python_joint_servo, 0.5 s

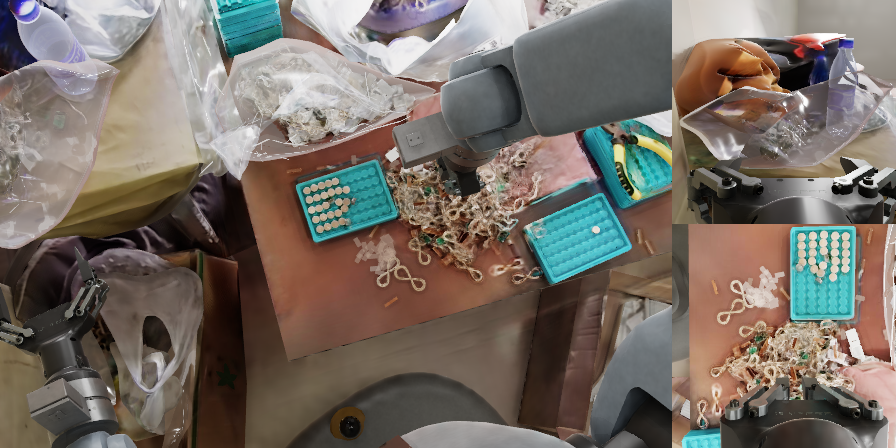R joints -104 -50 36 119 72 -27 -18, 334 -299 109, 0 0 -100, 96 -28 0, 14. L joints 75 -79 -32 -116 -9 25 6, 536 212 153, 95 -14 -28, -15 -99 -1, 103. Camera 168 -2 1117, 20 -13 -97, -56 -83 0
right.servo_j([-1.810, -0.876, 0.620, 2.069, 1.257, -0.472, -0.313])
right.gripper.move(0.014)
left.servo_j([1.313, -1.377, -0.554, -2.023, -0.163, 0.445, 0.097])
left.gripper.move(0.103)

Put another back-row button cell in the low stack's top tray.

right.servo_j([-2.092, -1.165, 0.881, 1.760, 1.493, -0.494, -0.328])
